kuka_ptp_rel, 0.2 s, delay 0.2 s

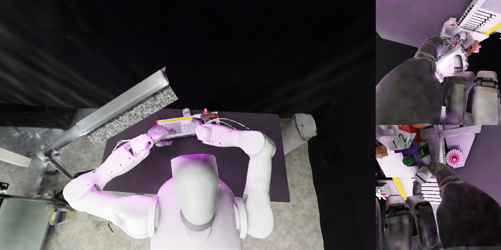R joints 106 -12 -47 80 -107 3 -17, 532 -23 76, 43 -28 -86, -65 -76 -7, 30, tips -45 -76 198, -43 -114 198, -26 -79 97, -5 -80 91, 14 -85 82. L joints 62 -73 15 116 -104 -3 -1, 413 133 194, 12 -45 -88, 92 -30 27, 36, tips -45 79 194, -44 126 194, -22 83 95, -3 85 90, 15 90 78. Camera 7 29 1301, 40 1 -91, 1 -100 -1

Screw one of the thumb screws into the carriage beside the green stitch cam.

R: PTP_REL {A1 0.75, A2 -0.90, A3 -2.14, A4 -0.13, A5 -5.16, A6 -5.58, A7 4.33}
R: GRIP(32.1)
L: GRIP(37.9)
